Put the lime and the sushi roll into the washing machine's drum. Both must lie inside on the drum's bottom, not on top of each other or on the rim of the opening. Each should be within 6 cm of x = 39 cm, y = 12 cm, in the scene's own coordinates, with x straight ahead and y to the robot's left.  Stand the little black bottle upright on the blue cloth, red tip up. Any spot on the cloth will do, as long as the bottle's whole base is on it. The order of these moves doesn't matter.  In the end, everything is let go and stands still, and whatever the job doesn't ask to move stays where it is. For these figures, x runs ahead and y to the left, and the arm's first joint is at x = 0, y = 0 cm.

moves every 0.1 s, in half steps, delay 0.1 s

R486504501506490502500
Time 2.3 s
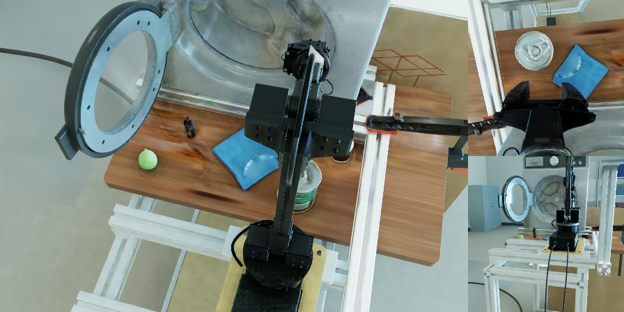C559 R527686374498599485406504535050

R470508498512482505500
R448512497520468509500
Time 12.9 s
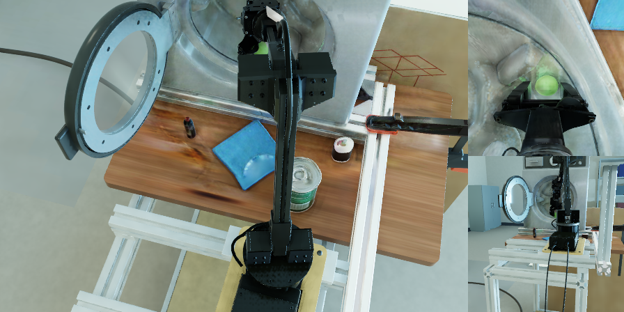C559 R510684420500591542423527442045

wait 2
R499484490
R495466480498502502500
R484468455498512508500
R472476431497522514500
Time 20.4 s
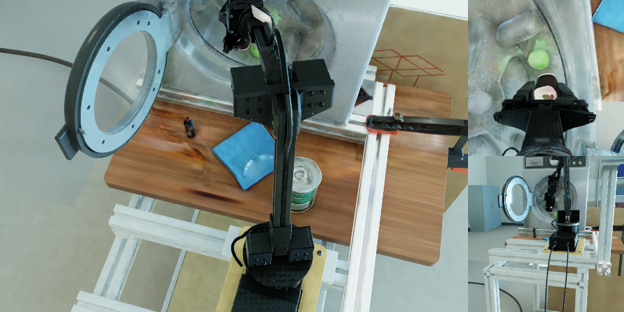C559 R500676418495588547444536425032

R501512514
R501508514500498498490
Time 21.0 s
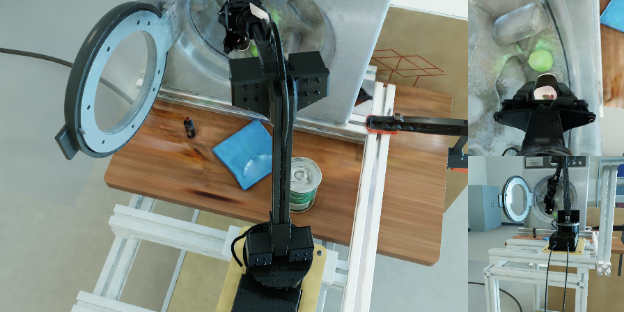C559 R500680421495589545447536423032

R502500504502498498510
R500498502502498500506
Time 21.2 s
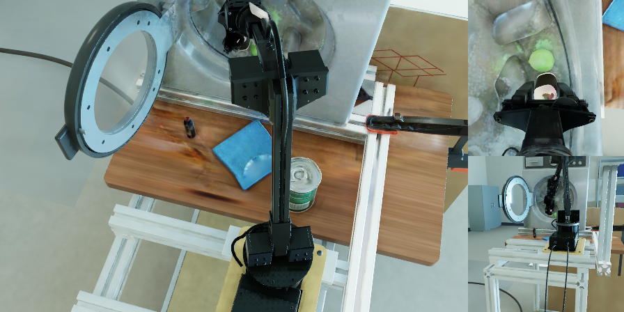C559 R500681422495589545448536423039

hold
hold
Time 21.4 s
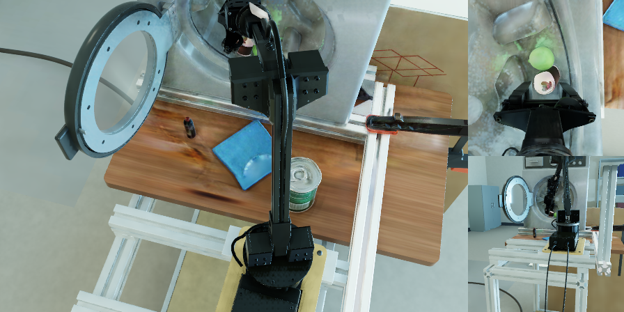C559 R500681422495589545448536423042

hold
hold
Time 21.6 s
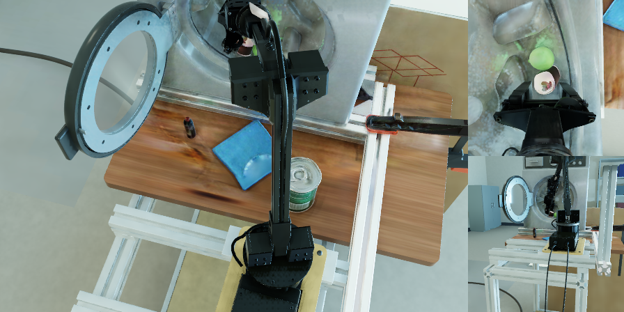C559 R500681422495589545448536422042

hold
hold
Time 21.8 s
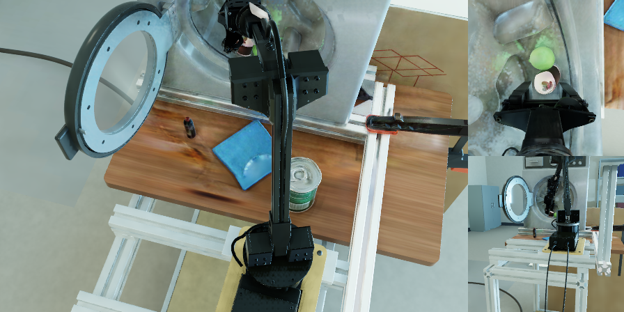C559 R500681422495589545449537422042

hold
R501482488
R501466476
R485468451496498500500
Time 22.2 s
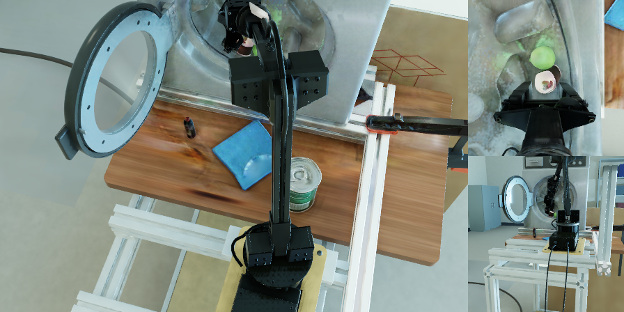C559 R500679421495588546449537423042

R470480427490496503500
R453496406482494503500
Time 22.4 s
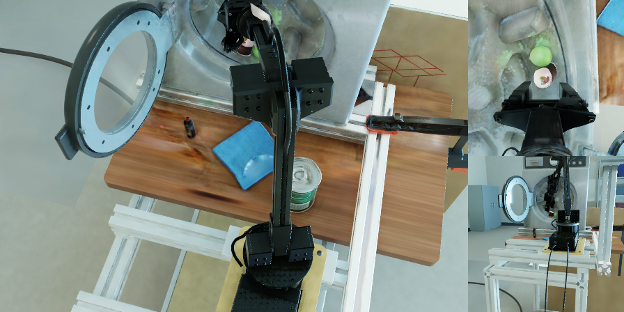C559 R499676416494589545450537422042

R442506395478494503500
R439522403472494501500
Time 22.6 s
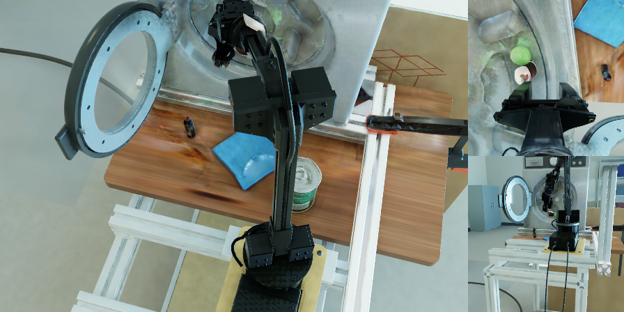C559 R494676407492592539451531419042

R440532415468494498500
R447552439466494494500
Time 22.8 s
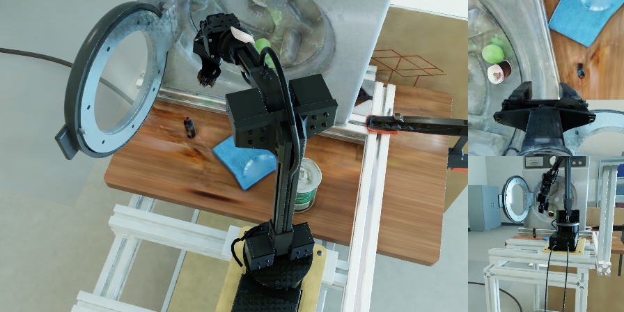C559 R488679399491595530452522415042

R452566458465494490500
R462574472474496491500
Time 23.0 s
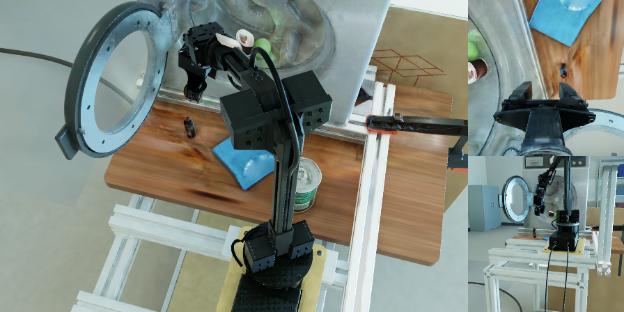C559 R482683393491598520454513412042

R471566481486496493500
R481548489494498496500
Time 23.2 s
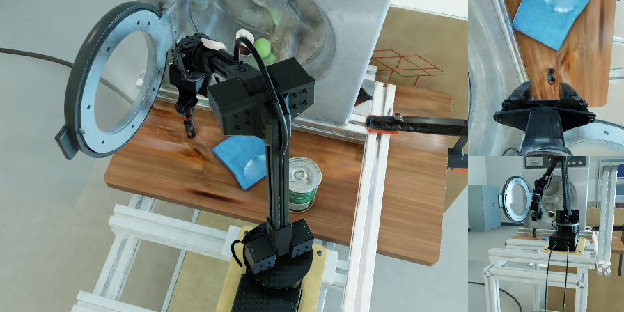C559 R479691391494599510456507411042

R488536493
R496520494
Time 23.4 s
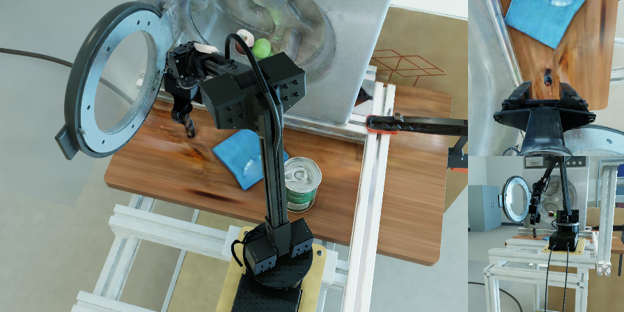C559 R477695391494599510457506410042

R500510494
R502506494
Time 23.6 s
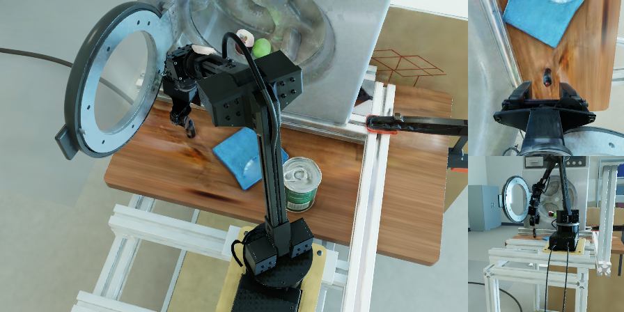C559 R476696391494599510457506410042

R500504494
R502504494
R502506494
R502506494
R502504494
R502504496
R502506494
R502504494
R502504496
R502506494
R502516494
R502530494
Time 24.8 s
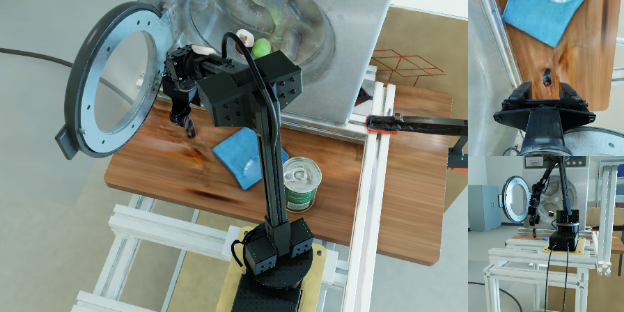C559 R476696391494599510457507410042

R504538492
R504534492
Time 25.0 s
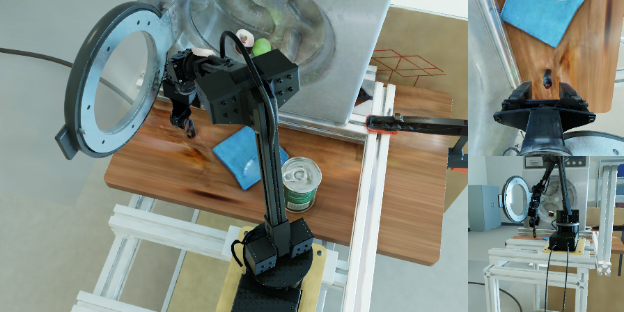C559 R476699391494599511457507410042

R502528492
R502520494
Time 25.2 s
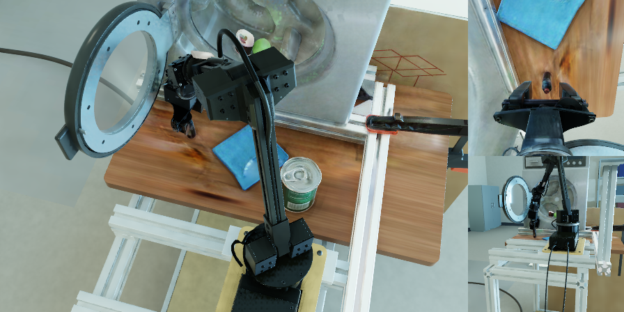C559 R476702391494599510457507410042

R502518494
R502518492
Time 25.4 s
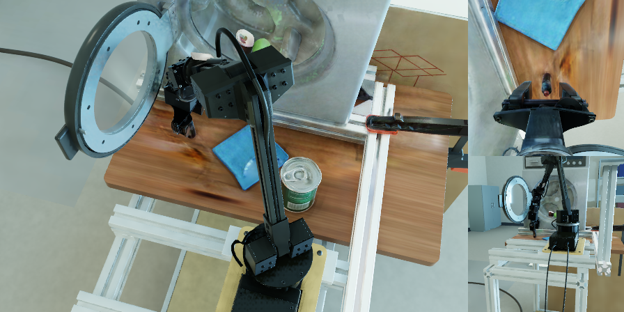C559 R476703391494599510457507410042

R502520492
R502520494
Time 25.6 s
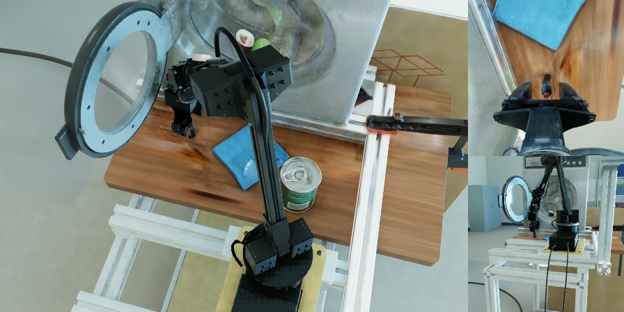C559 R476704391494599510457507410042

R502520494
R502514494496500498466
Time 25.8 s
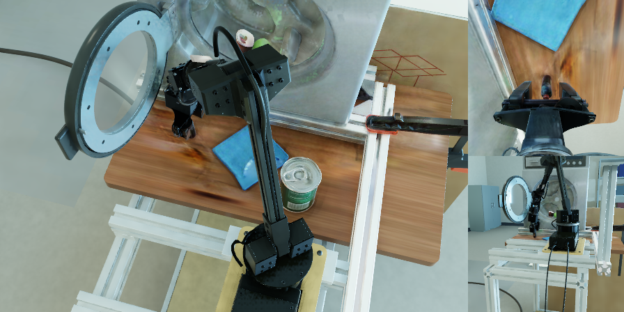C559 R476706391494599510457507410042

R502508494496500498466
R502504494498502498480
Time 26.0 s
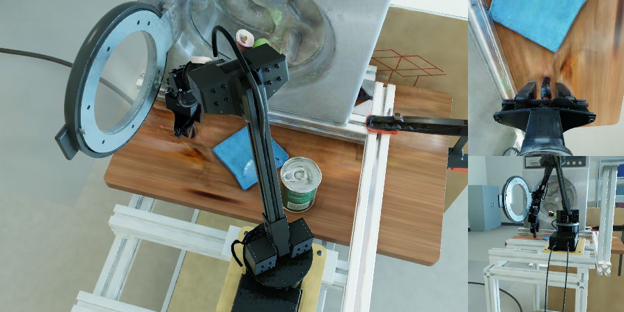C559 R476707391495599510457506410022

R500504494498502498492
R500502496498500500492
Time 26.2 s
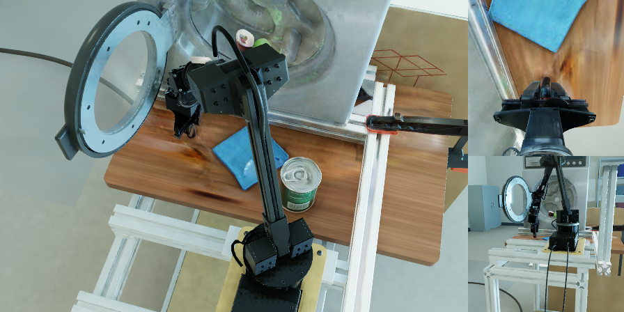C559 R476707391495599510457506410016

R502504494498500498492
R502504494
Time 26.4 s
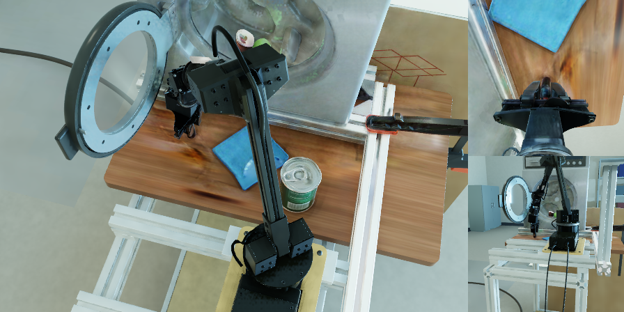C559 R476707391495599509457506410016

R500502496
R502504494
R500504496
R502504494
R502504494
R502504494
R502504494
R500502496
R500502496
R500504496
R502504494
R502504494
R502486494
R502468494
R512456491498506500490
R524446493500510502490
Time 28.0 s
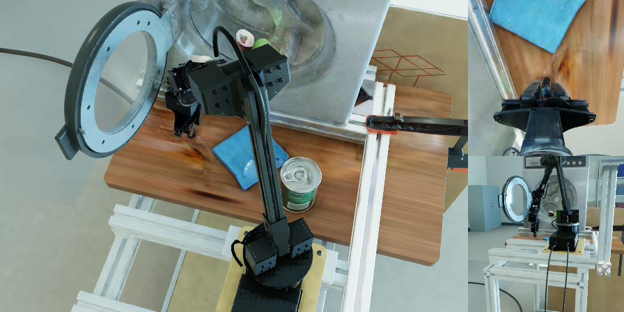C559 R476704390495600508457505410016

R547464486498520502490
R569486478496528502490
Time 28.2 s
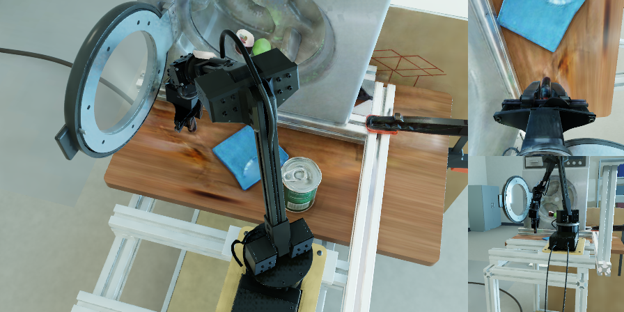C559 R478699390495599510455506411016

R549496481496522502490
R547496484498522502490
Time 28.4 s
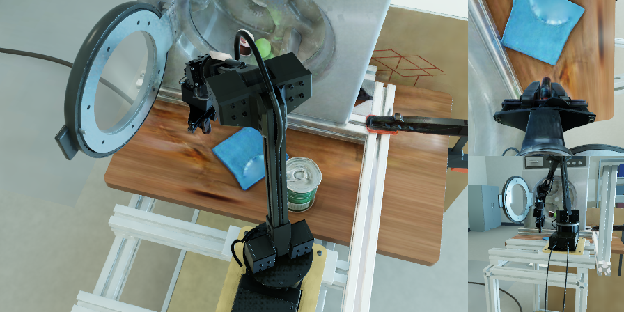C559 R485699388495600508448504415016

R563498479496526502490
R559498481498524502490
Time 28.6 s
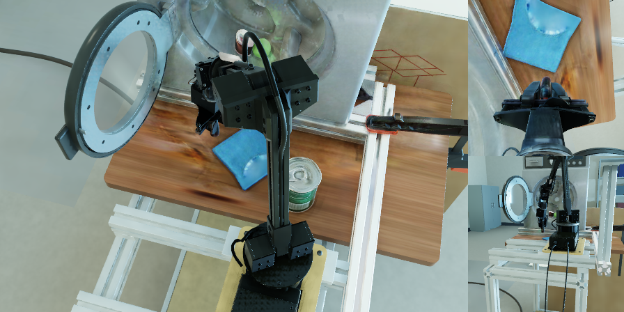C559 R490699386495600507443503418016

R555504483498522502490
R547510484498518504490
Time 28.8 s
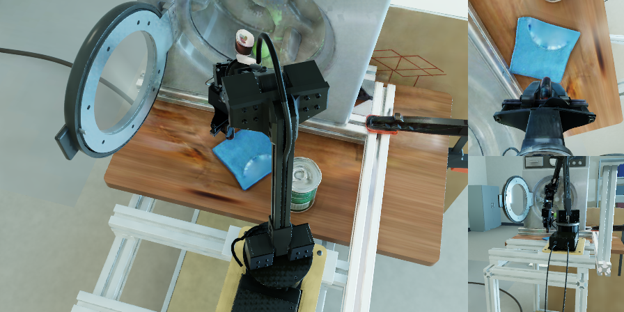C559 R496699385495600507436502423016

R545512484498518502490
R537508486500516502490
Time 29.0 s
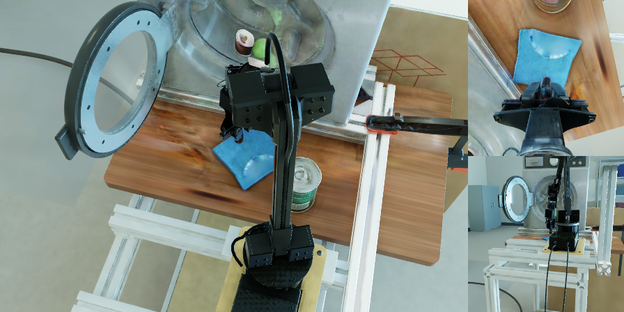C559 R501700383495600506432501427016

R526512491500510502490
R516514493
